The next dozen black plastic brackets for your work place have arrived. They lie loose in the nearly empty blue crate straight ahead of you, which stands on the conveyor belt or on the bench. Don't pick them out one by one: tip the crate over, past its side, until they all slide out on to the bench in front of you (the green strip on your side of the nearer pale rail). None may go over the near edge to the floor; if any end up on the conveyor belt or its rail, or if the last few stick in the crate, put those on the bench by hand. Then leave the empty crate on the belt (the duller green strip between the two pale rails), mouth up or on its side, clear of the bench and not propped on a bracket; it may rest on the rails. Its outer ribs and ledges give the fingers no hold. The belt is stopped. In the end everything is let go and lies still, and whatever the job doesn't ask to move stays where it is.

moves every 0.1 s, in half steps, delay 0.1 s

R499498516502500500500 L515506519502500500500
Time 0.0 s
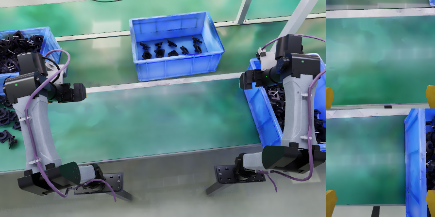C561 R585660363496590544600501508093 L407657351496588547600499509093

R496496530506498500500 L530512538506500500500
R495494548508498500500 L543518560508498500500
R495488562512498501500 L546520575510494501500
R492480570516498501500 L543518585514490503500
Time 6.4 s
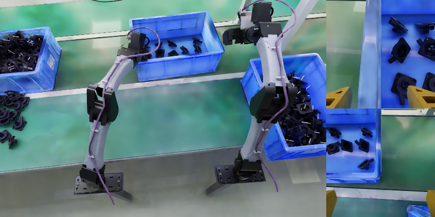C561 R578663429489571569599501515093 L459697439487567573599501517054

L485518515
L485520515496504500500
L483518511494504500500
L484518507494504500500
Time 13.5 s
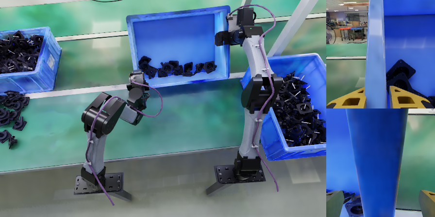C561 R573679445488572569599501516077 L462694409486490599599502514016

L505502484
L505502484
L505502484
L505502486
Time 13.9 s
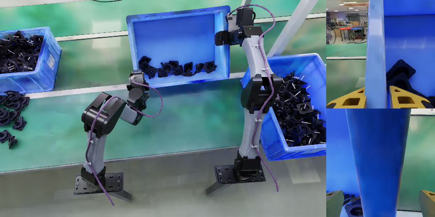C561 R573679445488571569599501515077 L462694409486490599599502514016

L505502486
R502500500500500500460 L505502484
R502500500500500500460 L505502484
R502500500500500500460 L505502484
R500500500500500500463 L505502486
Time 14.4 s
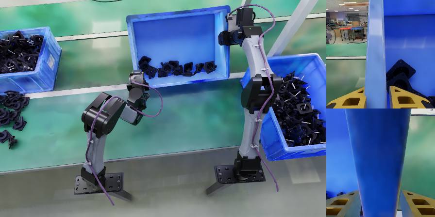C561 R573679445488571569599501515032 L462694409486490599599502514016

R500500500500500500473 L505502486
R504500500500500500485 L503502486
R504500500500500500485 L503502486
R502500500500498500485 L503502486
L505502486
L505502486
L505502486
L505502486
L505502486
L503502486
L503502486
L503502486
L503500486500498498540
L503500488500498498540
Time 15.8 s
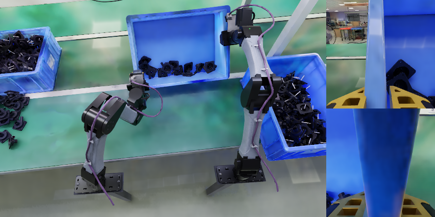C561 R572679445488571569599501515016 L462695409486490598599502515021

L502486498494500498540
R498500498 L499472514488504497517
R501498480508500502490 L500442508478504497511
R504496462518500503490 L498414502474504497500
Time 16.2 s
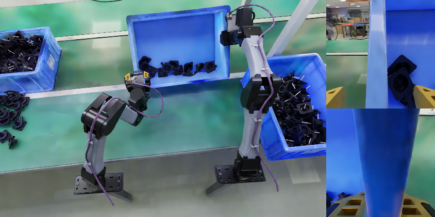C561 R572679446488571570599501515016 L462696408484496599599503516068

R505496440528500504490 L503386490476504493500
R508496428532498504490 L501356484487502485500
R507496440526498503490 L503364488497502482500
R505500438526498503490 L507370478497504482500
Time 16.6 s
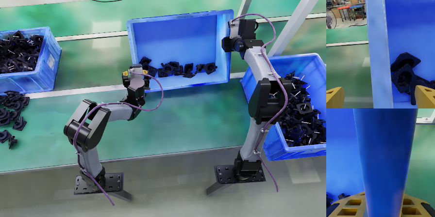C561 R573678438488560579599501515016 L461688406484514598598509515070

R508504432528498504490 L510376472493504482500
R506504436526498503490 L509380474497504482500
R508506430528498504490 L510364465501502480500
R508510422532498504490 L509366454499500478500
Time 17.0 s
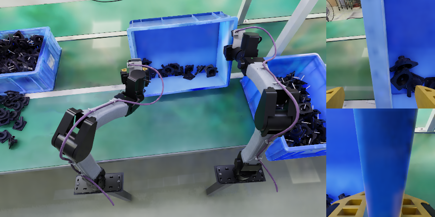C561 R575679429487547587599501514016 L462680402484526595599510513070

R509516410538496504490 L509380440493500480500
R509520410540496504490 L506388434493498478500
R506514434526496503490 L497406450501496480500
R505514440524496503490 L493432454501494482500
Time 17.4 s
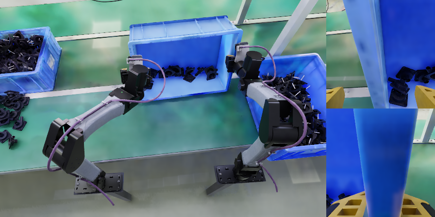C561 R576681418486529595599501514016 L465672393487537592599509510070

R503516442520498503490 L492444460503494482500
R503518438522498503490 L496442462505494480500
R501514446516498503490 L498428470511494479500
R501512454514498501490 L497426476515492477500
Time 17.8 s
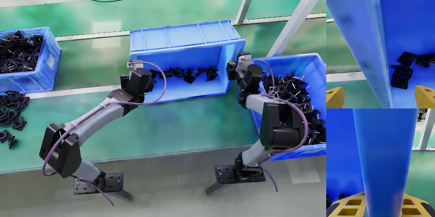C561 R577684412486517598599500515016 L465676386486547587599512509070

R500512458510498501490 L497426484517492477500
R500512462510498501490 L499426488519494477500
R500512464508498500490 L497426490519494477500
R500512466508496500490 L498426492519494477500
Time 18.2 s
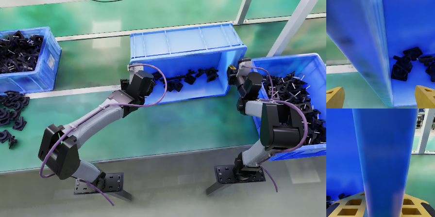C561 R578685408486510598599500514016 L465678383485551585599512510070

R500512468510496501490 L499430490519494477500
R498514470510496501490 L498434492519494479500
R495510474506496500490 L496430500521494479500
R495508478 L494428506523494479500
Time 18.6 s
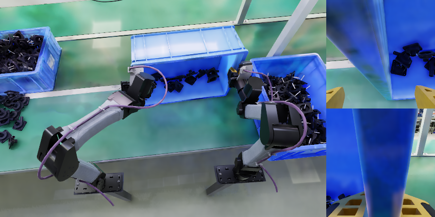C561 R579686406486506599599500514016 L466679380486553583599512510070

R493510480 L494428508523494479500
R493510480 L494428508523494479500
R493510480 L494428508523494479500
R495510480 L494428508523494479500
R493510482 L496434508521494481500
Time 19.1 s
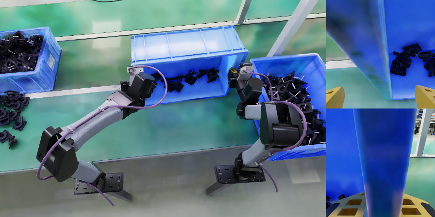C561 R579686405487505599599500513016 L466677380486552584599510510070

R493510486 L501448510519496485500
R493510488 L503466512513498489500
R492510492496496500490 L505478510508498492500
R492510492496496500490 L504486508504500496500
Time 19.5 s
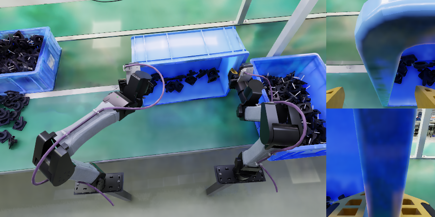C561 R579686404487503599599500513016 L465671380488547587599503512070

R492510492496494500490 L502490506
R492510494496496500490 L500496504
R492510496496496500490
R492510496496496500490
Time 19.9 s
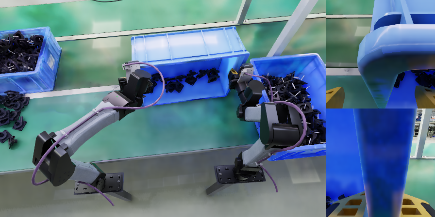C561 R579686404486503599599500514016 L466669380489546588599501513070

R492510496494496500490
R492510496494496500490
R492510496494496500490
R492510496494496500490
R492508496494496500537 L502502500500500502483
R492506496492496500537 L502502500500500502483
R499488488486498499528 L504502504500500502490
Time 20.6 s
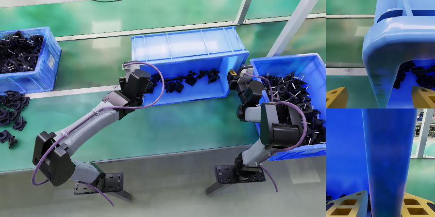C561 R578688403484505599599499516037 L465669381488546588599501513058

R511452485486506501500 L503502510
R523416483480510501500 L507502514
R529410490476512501500 L509506519
R530418500474514501500 L511512521
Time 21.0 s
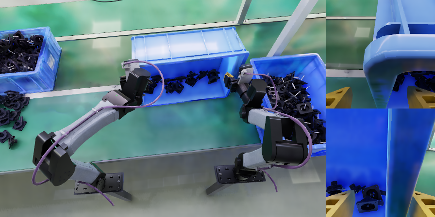C561 R577683398480514597598499520052 L466668382488545589599500513053

R526444505468514500500 L509516519
R520468509464512500500 L505514518
R519472511468514498500 L505512516
R519464511476514499500 L505512516
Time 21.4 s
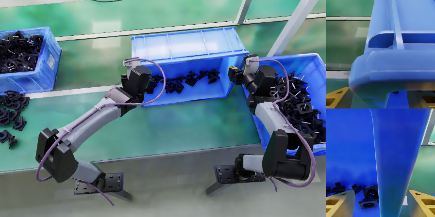C561 R578674399481528594598501520052 L466668384487545589599500514053

R520468509484514499500 L507512512
R519472515488514497500 L507514510
R519474521488514497500 L507514512
R518472531488516495500 L507514514
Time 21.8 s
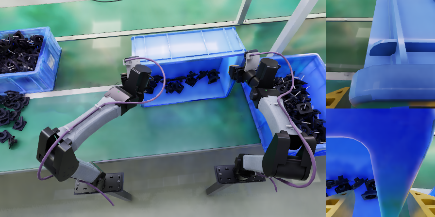C561 R578673398480538590598503520052 L466668385487544589599501514053

R518472535488516495500 L507514514
R518476533488516495500 L509514515
R517480527492516496500 L511514511
R515480521498514496500 L512514509
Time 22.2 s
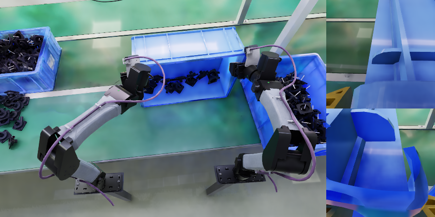C561 R578672401481545587598504520052 L465667386486544589599501515053

R515482519500514496500 L512516507
R515482519500514496500 L510516507
R515482519500514496500 L510516507
R515482519502514496500 L508514504
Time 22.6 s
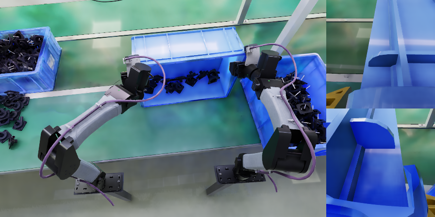C561 R578672401481546587598503520052 L466668387487544589599501514053

R515484517502514496500 L506510502
R513488511502512498500 L502504500
R512490509502510500500
R508492504502508500500
